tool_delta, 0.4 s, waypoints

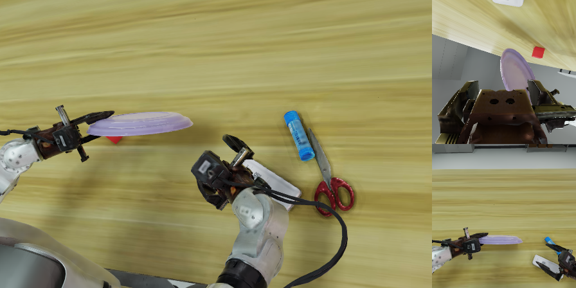R -269 603 330, -55 27 79, -76 24 -61, 68. L -462 569 430, 86 32 40, -7 -70 71, 10. Camera 733, -35 81 47, 92 40 0

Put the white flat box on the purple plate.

R543485448483546507501 L510455507483504538490
